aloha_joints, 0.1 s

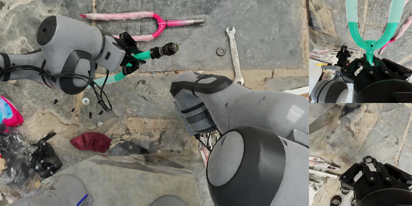R joints -32 48 21 -137 34 168 1, 373 -164 36, -11 43 -89, 80 58 18, 34. L joints 46 39 -52 -139 11 172 66, 507 2 219, 12 -47 -87, 97 26 0, 26. Camera 325 -149 993, 5 10 -99, 17 -98 -9
[0.796, 0.683, -0.903, -2.433, 0.185, 3.005, 1.159, 0.30, -0.551, 0.845, 0.371, -2.392, 0.601, 2.926, 0.019, 0.38]

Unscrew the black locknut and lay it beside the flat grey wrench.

[0.796, 0.683, -0.904, -2.433, 0.182, 3.005, 1.162, 0.00, -0.526, 0.899, 0.368, -2.336, 0.614, 2.926, 0.055, 0.00]
